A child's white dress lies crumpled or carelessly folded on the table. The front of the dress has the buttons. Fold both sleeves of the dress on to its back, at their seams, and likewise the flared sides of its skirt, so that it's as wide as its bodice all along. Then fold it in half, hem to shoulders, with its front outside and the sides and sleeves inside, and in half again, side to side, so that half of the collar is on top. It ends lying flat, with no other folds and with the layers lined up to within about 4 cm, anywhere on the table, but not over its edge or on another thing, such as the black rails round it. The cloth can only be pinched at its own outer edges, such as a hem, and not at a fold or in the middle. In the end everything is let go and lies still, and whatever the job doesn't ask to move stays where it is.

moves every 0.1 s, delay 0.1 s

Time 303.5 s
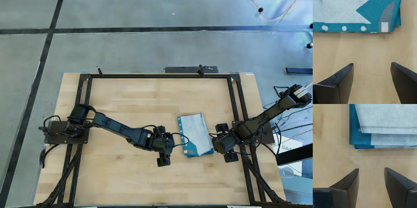C566 R585750305487599499486499599029 L520744302557582509512503401042

R501487500500500501500 L488488502
R500491500 L493491501
R500490499500500502508 L493493501499500500500
R501488500500500502508 L490491502
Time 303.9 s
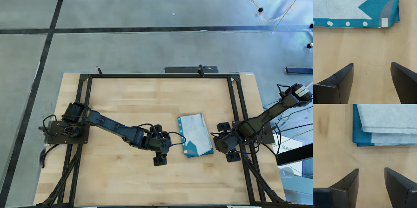C566 R586746304486599499485499599030 L516741303556583509512503401042

R501486499500500502506 L488489502499500501500
R501486499500500502500 L488490501
R501485499500500502500 L488490502500500501500
R501485499499500502500 L488491502
